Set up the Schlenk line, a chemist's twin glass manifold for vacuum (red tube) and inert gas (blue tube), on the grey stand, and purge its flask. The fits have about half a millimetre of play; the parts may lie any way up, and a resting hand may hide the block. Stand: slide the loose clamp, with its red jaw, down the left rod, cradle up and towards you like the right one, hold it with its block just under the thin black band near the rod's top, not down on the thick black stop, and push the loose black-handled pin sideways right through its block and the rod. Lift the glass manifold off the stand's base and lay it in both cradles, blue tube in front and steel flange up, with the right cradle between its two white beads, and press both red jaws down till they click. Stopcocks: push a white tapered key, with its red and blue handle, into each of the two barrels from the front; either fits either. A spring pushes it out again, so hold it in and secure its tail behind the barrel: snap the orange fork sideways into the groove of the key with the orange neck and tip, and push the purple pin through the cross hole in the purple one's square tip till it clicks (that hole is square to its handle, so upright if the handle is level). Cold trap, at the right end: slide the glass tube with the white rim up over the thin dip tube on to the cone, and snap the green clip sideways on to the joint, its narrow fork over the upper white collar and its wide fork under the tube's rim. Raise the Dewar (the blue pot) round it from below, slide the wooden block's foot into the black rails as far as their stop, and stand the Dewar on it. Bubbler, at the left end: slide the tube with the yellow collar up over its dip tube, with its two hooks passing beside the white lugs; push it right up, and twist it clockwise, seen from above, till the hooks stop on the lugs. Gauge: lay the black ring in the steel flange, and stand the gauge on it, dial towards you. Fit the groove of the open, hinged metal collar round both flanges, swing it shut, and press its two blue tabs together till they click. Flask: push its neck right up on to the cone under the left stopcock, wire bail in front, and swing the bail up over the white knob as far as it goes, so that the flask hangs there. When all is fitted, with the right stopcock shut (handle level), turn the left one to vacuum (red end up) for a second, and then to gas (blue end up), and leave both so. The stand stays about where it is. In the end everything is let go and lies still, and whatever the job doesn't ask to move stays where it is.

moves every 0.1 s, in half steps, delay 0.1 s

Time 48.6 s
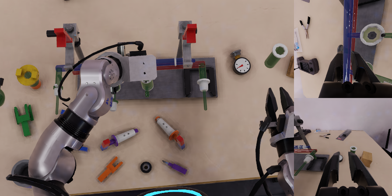C573 R565691312492516598600500508020e573702227 L491709332532584545506545411016e456678271

L501486484514500501490
L503474468528500500490
L506458450544500502490
L508446448556498502490
L508434446564496503490
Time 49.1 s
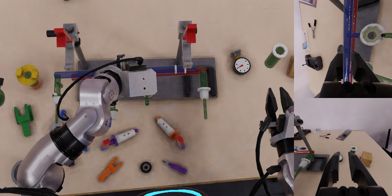C573 R565691312492516598600500508020e573702227 L491705325531573560505562422016e450682267

L506430448570496504490
L504430450572496504490
L500430454572496504490
L499432460568496503490
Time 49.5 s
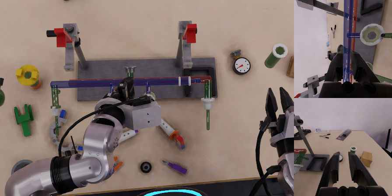C573 R565691312492516598600500508020e573702227 L492694316529545584504588452016e445685261

L499436464566496501490
L499438468566496501490e502538472
L496436470568496501490e503548464
L496426474574494504490
